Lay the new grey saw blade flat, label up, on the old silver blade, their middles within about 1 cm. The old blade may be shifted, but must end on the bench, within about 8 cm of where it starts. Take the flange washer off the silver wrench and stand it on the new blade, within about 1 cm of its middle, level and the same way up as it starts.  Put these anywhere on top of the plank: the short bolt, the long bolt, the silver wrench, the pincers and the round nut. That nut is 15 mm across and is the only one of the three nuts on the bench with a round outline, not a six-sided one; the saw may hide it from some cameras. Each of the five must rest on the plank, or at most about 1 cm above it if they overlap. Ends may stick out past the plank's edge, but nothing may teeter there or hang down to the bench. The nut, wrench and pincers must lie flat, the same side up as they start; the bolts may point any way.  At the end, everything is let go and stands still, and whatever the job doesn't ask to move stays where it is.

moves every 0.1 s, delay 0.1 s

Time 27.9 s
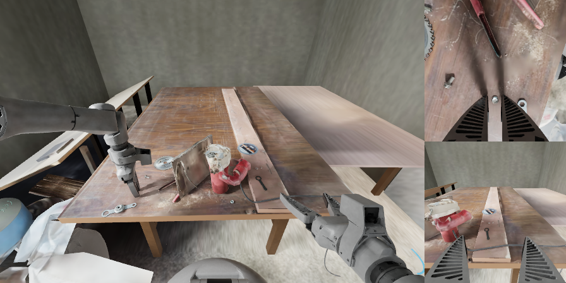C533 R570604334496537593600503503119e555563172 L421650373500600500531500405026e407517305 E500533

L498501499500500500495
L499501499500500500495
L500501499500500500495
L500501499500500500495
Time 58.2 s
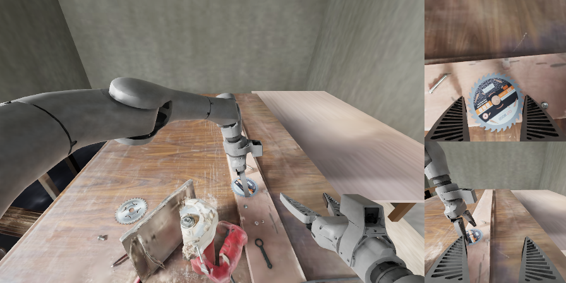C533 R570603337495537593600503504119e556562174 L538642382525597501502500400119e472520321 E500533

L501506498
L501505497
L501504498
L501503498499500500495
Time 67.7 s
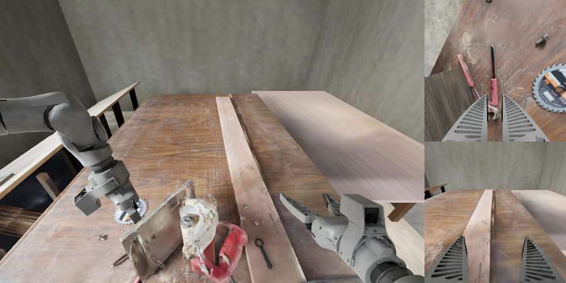C533 R570603337495537593600503504119e556562174 L446635327525597491437523574030e388510280 E500533

L504517497
L503512498
L502510498e504496508
L502511498e505495508
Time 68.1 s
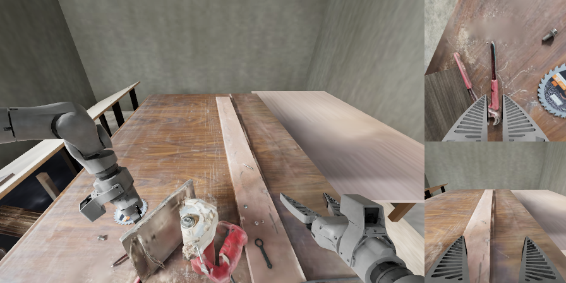C533 R570603337495537593600503504119e556562174 L448641325525596490437524574030e389512282 E500533

L503504509
L502502505
L501504501
L500506499
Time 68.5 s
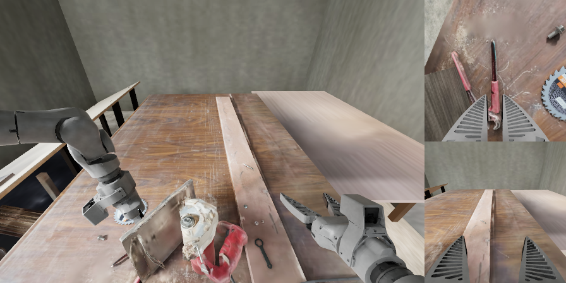C533 R570603337495537593600503504119e556562174 L449643326525596491437523574030e390511284 E500533

L501507498
L500505499e504495506
L500505499e505493507
L501500509
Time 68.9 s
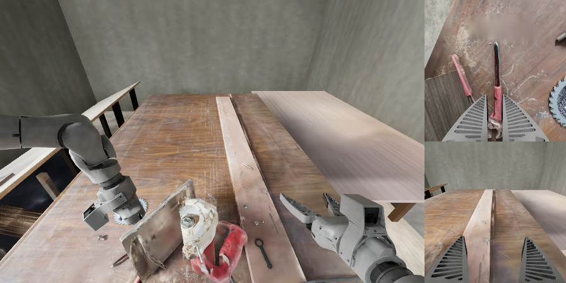C533 R570603337495537593600503504119e556562174 L449646323525596490437524573030e391511285 E500533

L501500506
L500501502
hold
hold
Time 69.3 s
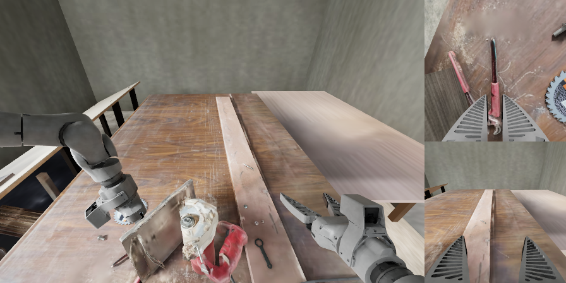C533 R570603337495537593600503504119e556562174 L450646325525596491437523574030e392509286 E500533

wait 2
L500501500
L500502500
L500503500
L500503499
L500502499500500500471
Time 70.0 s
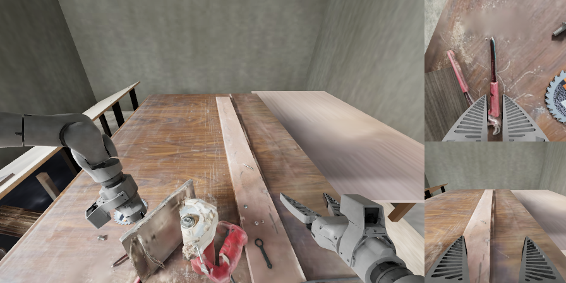C533 R570603337495537593600503504119e556562174 L450647326525596491437523574030e392509287 E500533

L500501499500500500470e502497503
L500501499500500500484e502497503
L500501500500500500484
L500501500499500500484
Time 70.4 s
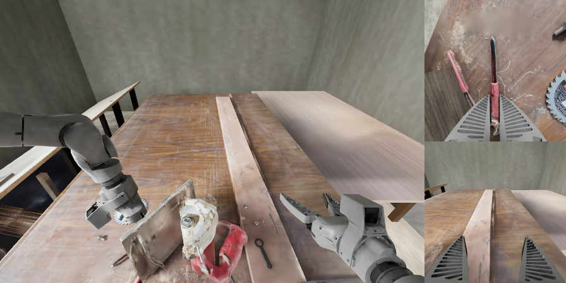C533 R570603337495537593600503504119e556562174 L450647326525596491437523574017e392509287 E500533

hold
hold
hold
hold
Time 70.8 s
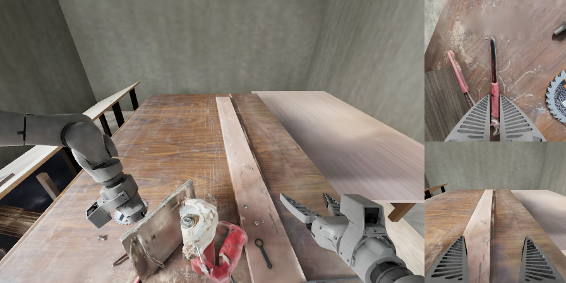C533 R570603337495537593600503504119e556562174 L450647326525596491437524574017e393508288 E500533

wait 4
L496496502
L493490505
L490483514
L488479521
L490480526
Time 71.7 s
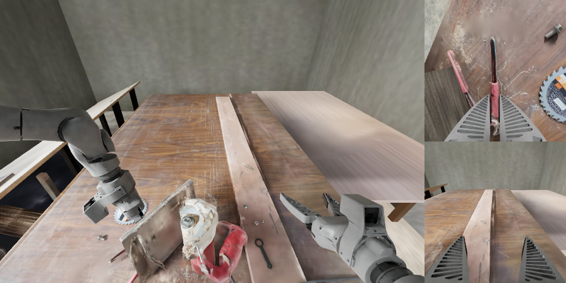C533 R570603337495537593600503504119e556562174 L447642329526596490437525573017e393506288 E500533

L492482527
L494486522
L496489519
L498494512e506491506
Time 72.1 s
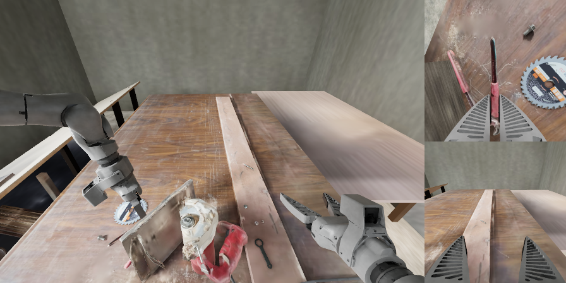C533 R570603337495537593600503504119e556562174 L444637336525596490436524573017e395503290 E500533

L499497506e504493503
L502496504
L501497504
L501498502
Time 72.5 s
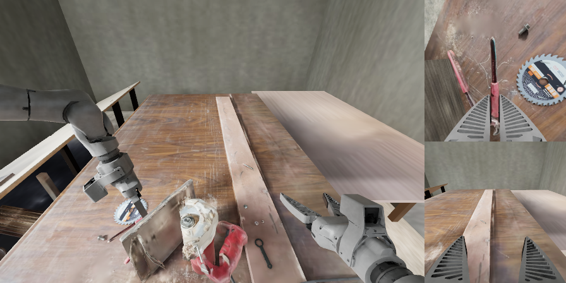C533 R570603337495537593600503504119e556562174 L444636338525596490436524573017e397502291 E500533

L501498502
L501498502
L501498502
L501498502
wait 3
L501499508501499500490
L503498515502498501490
L506499524504498501490
L507499529504497502490
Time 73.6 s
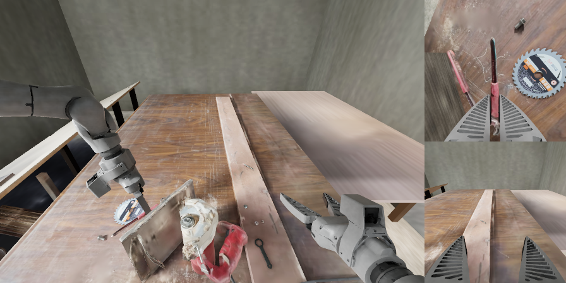C533 R570603337495537593600503504119e556562174 L445635344525597494435521573017e398501293 E500533

L510498539504496502490
L513498545505495502490
L517498552506493502490
L521497556506492502490
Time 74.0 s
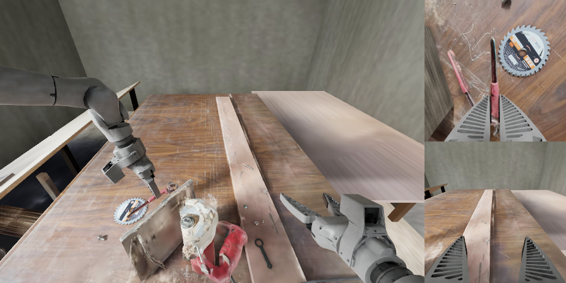C533 R570603337495537593600503504119e556562174 L450632364522597505428513568017e407501302 E500533

L526497557506491501490
L530498555506490501490
L537498550504488500490
L544498544503487499490
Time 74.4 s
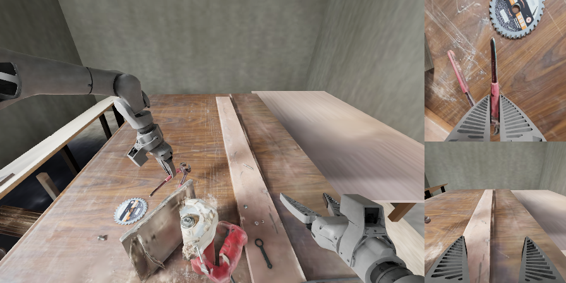C533 R570603337495537593600503504119e556562174 L463628389521596517418508556017e420503312 E500533

L552501530500485498490
L559502520498483496490
L562503509497482496490
L564503504496481497490
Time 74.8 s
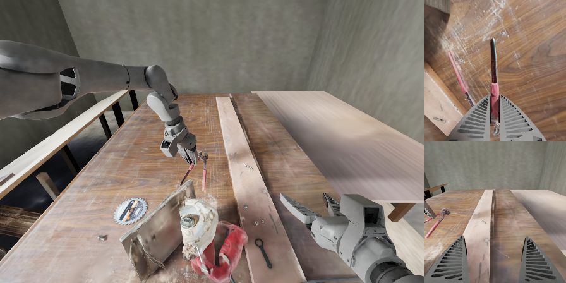C533 R570603337495537593600503504119e556562174 L483626399521595521408512537017e435507319 E500533

L564502497496481497490
L563502492496481496490e523517505
L556504488495483497490e518517504
L551509483495484497490
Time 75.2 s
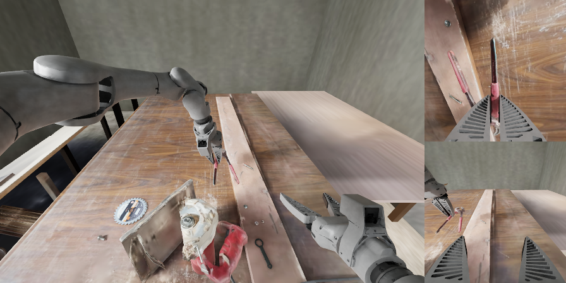C533 R570603337495537593600503504119e556562174 L509625399521595522402519509017e447512322 E500533

L545512485496485498490
L542513486496487498490
L534518488496491498490
L526522491497492499490
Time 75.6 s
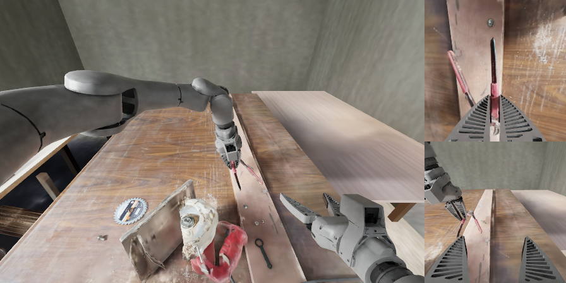C533 R570603337495537593600503504119e556562174 L527628395520596521403523488017e455517323 E500533

L516523493498495499490
L511521494499497499490
L504518498
L501515499
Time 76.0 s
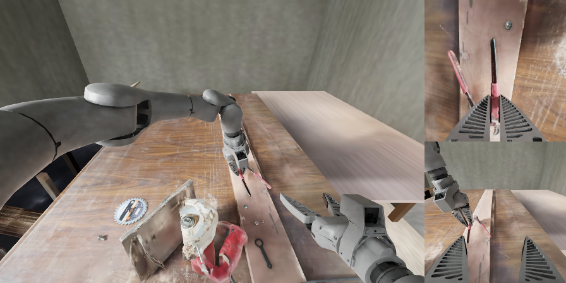C533 R570603337495537593600503504119e556562174 L533636393520596520405524480017e460522323 E500533

L499509499500500501515
L499505499500500501515
L498504500500500500514
L498504500
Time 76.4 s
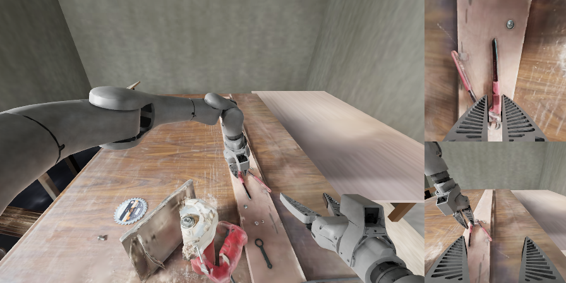C533 R570603337495537593600503504119e556562174 L534638393520596520405524480029e461523323 E500533

L498504499
L498504499
L498504499
L498504499
L498504499
L499504499
L499504499
L499503499
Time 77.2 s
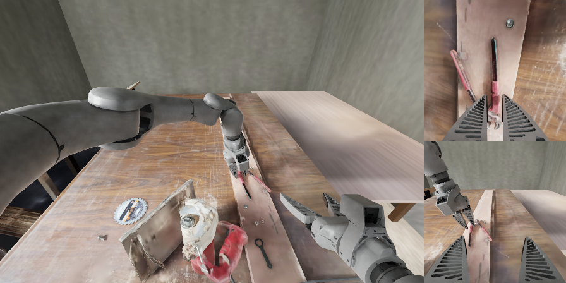C533 R570603337495537593600503504119e556562174 L533638393520596520405524480031e461523323 E500533

L499502499
L499502499
L499502499
L498502500
L498502500
L499502500
L499502500
L499502500
L499502499
L499502499
L499502499
L498502500
L498502500
L499502500
L499502500
L499502499
L499502499
L499502499
L498502500
L498502500
L499495500
L499488500
L500476500501499501529
L500469501502499501529
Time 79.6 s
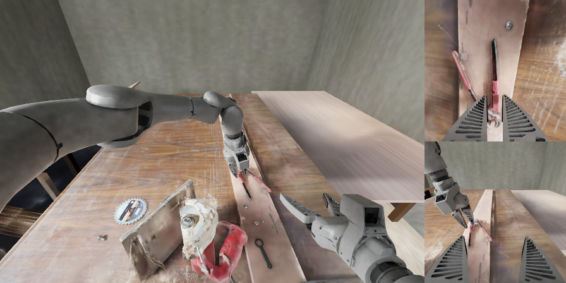C533 R570603337495537593600503504119e556562174 L533635392519596520405523480038e460522323 E500533

L502475502504497501515
L501485502505495502500
L501493501504495503500
L500498501503496504500
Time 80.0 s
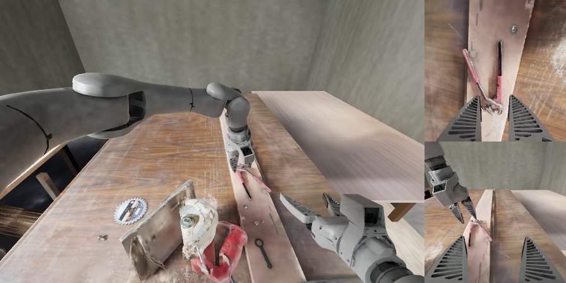C533 R570603337495537593600503504119e556562174 L534627392516595526406523476059e457517323 E500533

L500501500502499502500e508493499
Le504493499
L500496502
hold
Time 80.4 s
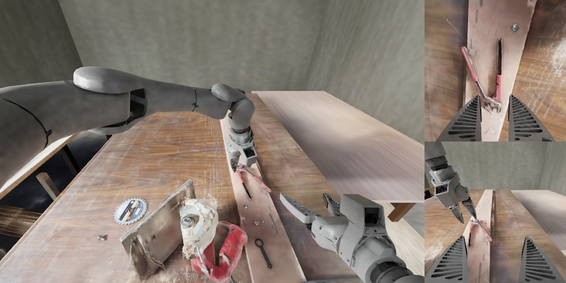C533 R570603337495537593600503504119e556562174 L534627393513595528405521475059e458515323 E500533

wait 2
B498496505
B495494511
B491492516
B488490518
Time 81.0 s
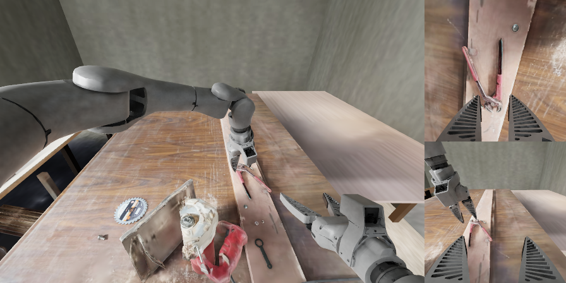C533 R570603337494537593600503505119e558562174 L533626392513595528406521474059e458515321 E500533

B486489519
B485489519
B484489519
B484489519
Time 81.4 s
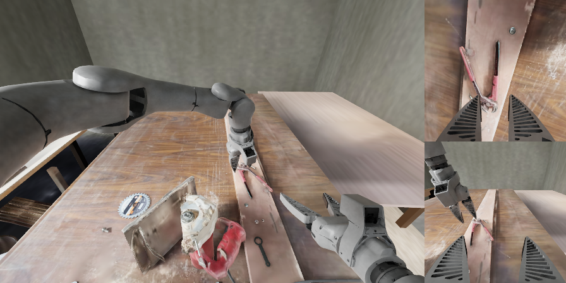C532 R560603337498537593600503501119e540562175 L526626394514595528405521478059e448514327 E500533

B484490519
B484490519
B485490519
B485489519
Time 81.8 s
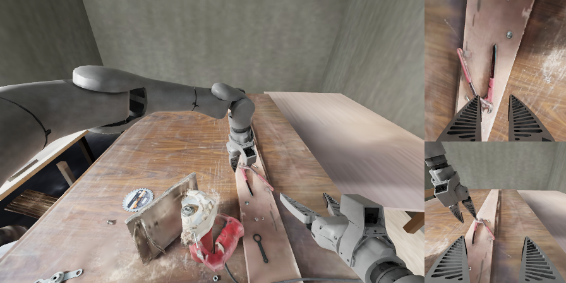C533 R566603336496537593600503503119e551562174 L531627392514595528405521476059e455515324 E500533

B485489519
B484489519
B484489519
B484490519
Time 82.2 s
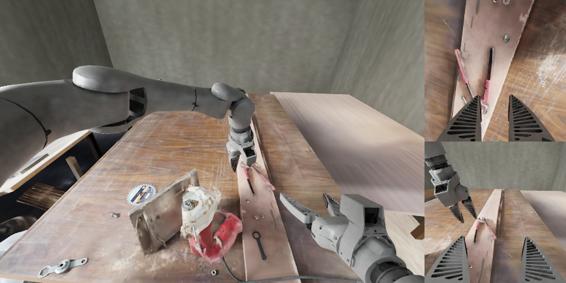C533 R568605336496537593600503504119e553564174 L532629392514595528405521476059e456517323 E500533

B484490519
B484490519
B484490519
B484490519
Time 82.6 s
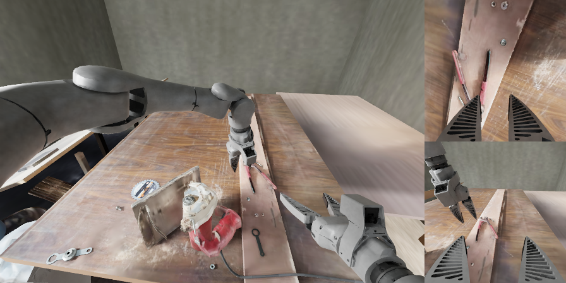C533 R568604339496537593600503504119e554563177 L533627395514595528405521476059e457515326 E500533

B484489519
B484489519
B484489519
B484490519
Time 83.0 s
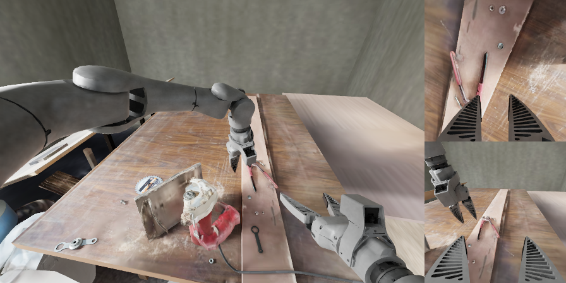C533 R569605339496537593600503503119e553564176 L534628395514595528405521476059e457516326 E500533

B485490519
B485490519
B488492513
B491494508
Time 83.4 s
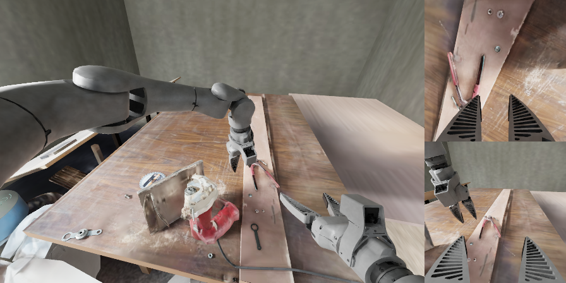C533 R571604334495537593600503504119e556563172 L535627390514595528405521475059e459515321 E500533

B494496503
hold
hold
hold
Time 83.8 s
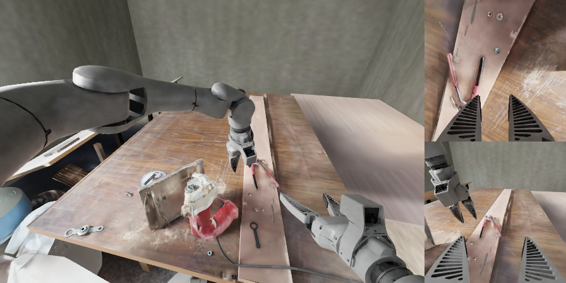C533 R571601337497537593600503502119e554560175 L537625394514595528405521477059e459513325 E500533

hold
L495499505499497500500
L490498510498495499500
L481496516496492497500
L476496519495489496500
L464497523493485496500
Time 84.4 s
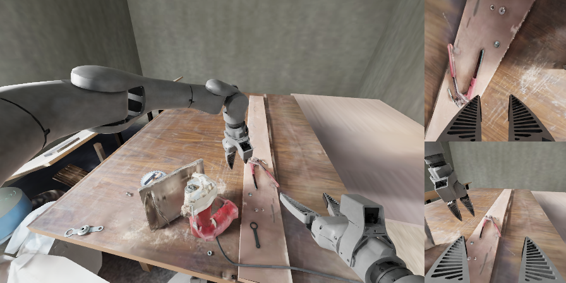C533 R571601337497537593600503502119e554560175 L532623399514596526408523468059e458513325 E500533

L457496524491482495500e496500501
L445496521490477495500
L436495519490474496500
L432497508491472497500
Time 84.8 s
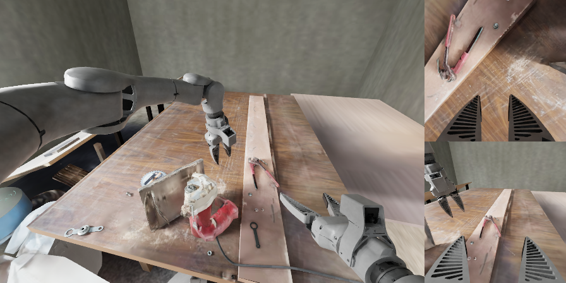C533 R571601337497537593600503502119e554560175 L513621407515597517423523440059e454513325 E500533

L431502496490472498500
L433503483491474499500
L436503476493475500500
L438505468493477501500
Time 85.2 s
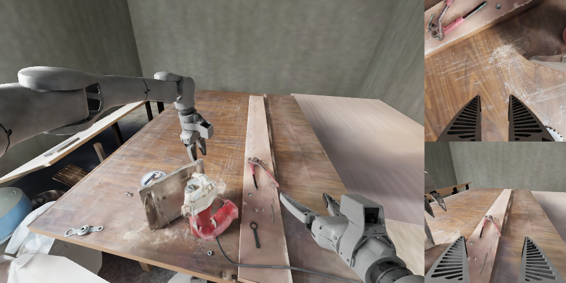C533 R571601337497537593600503502119e554560175 L487622404513599510452515413059e437512323 E500533

L439505465493477501500e455485482
L440505464494478502500e461484480
L441500469496479503500
L443502467495479504500
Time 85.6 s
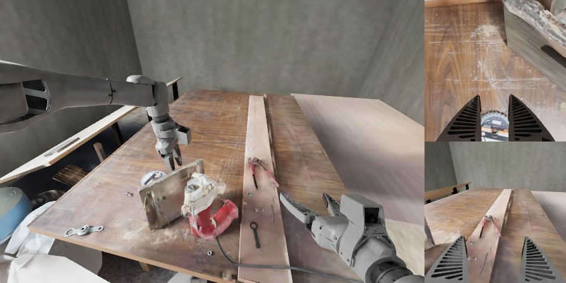C533 R571601337497537593600503502119e554560175 L463625389508600504482505402059e419508316 E500533

L443504465495479505500
L444504463495481506500
L444504462496482507500
L445504462497483507500
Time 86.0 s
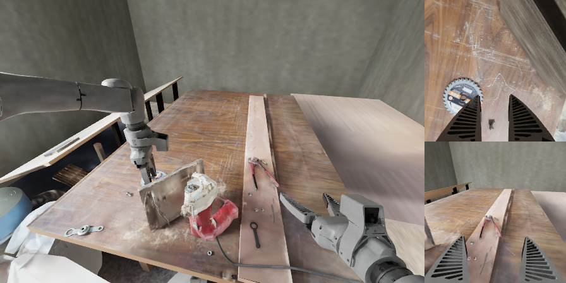C533 R571601337497537593600503502119e554560175 L440627373500600498510498401059e407506307 E500533

L445503462498484507500e479492477
L447503464499486506500e480492475
L452499469500488505500
L456500470500489505500
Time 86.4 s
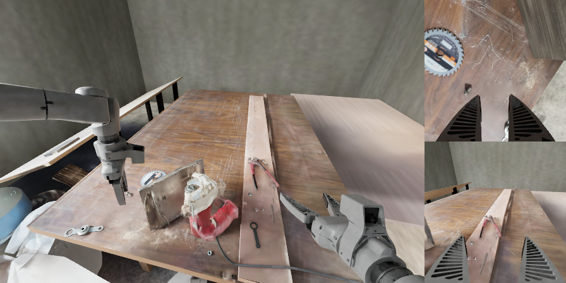C533 R571601337497537593600503502119e554560175 L415630355490599492534496406059e397504296 E500533

L459501471500490504500
L465501475501491503500
L468501477501492503500
L473501481501494502500e491496481
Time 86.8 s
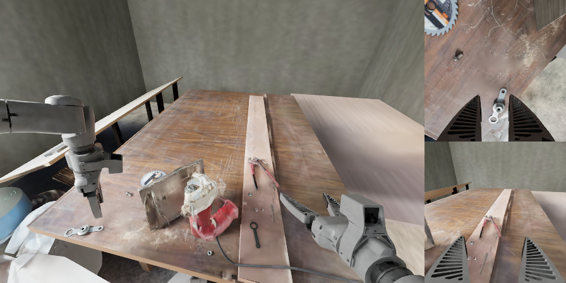C533 R571601337497537593600503502119e554560175 L402631345486599491544498410059e391505287 E500533

L477501483500495501500e494494484
L483494496502496501500
L486496496502497501500
L492499496
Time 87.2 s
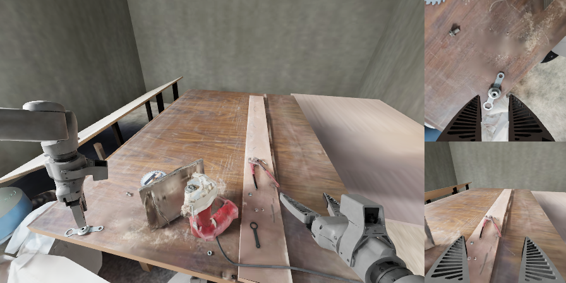C533 R571601337497537593600503502119e554560175 L393631338485598490551499414059e388504281 E500533

L498499500e500497499
Le502496502
L499498504
L500499503
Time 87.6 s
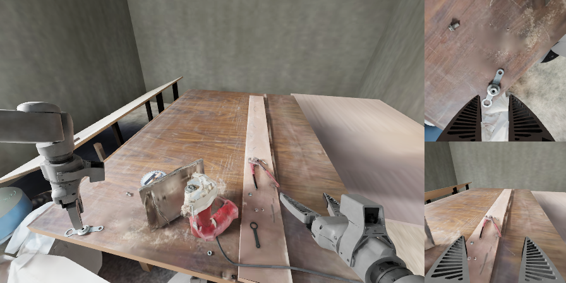C533 R571601337497537593600503502119e554560175 L392631337484598490552500414059e388504279 E500533

hold
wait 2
L498506500
L496513500
L496518498
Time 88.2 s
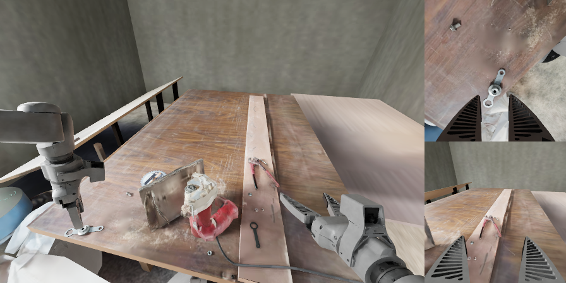C533 R571601337497537593600503502119e554560175 L391632337484598490552500414059e388504280 E500533

L496519497
L498513497e503497506
L498511498e504496506
L497507505
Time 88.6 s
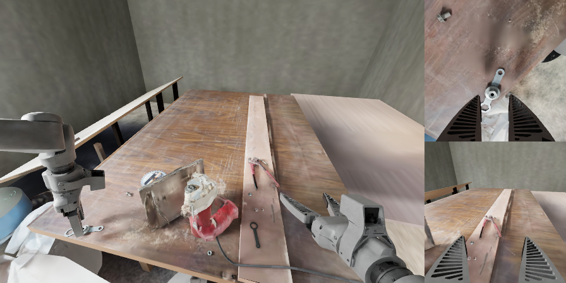C533 R571601337497537593600503502119e554560175 L390639335485598489552499414059e388505281 E500533

L498507502
L499508499
L500507500
L500506499e504495505
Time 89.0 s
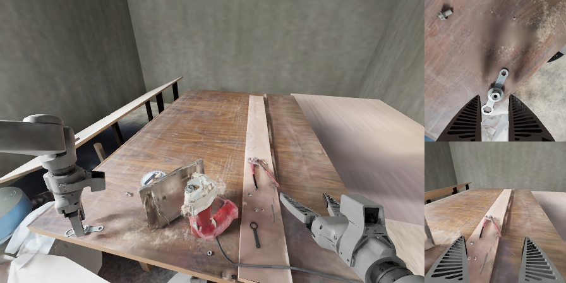C533 R571601337497537593600503502119e554560175 L389642336484598490552500414059e389505283 E500533

L500505499e504494506
L498501505
L499502503
L500504500
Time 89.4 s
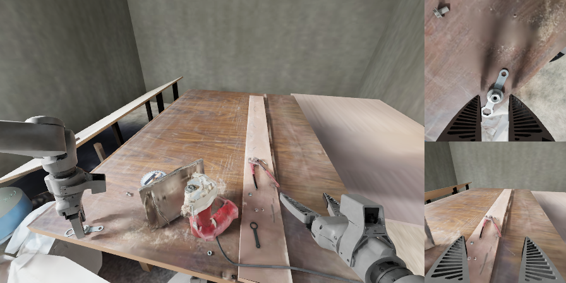C533 R571601337497537593600503502119e554560175 L389644336484598490552500414059e390504284 E500533

L500504499
L500503500e504494505
L500502501e504493505
L499498506
